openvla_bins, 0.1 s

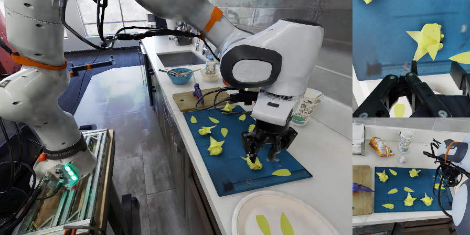R 246 115 497, 6 84 55, 99 -10 5, 52. Camera 451, -4 -83 -55

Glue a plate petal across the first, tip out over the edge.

129 134 118 128 133 131 148
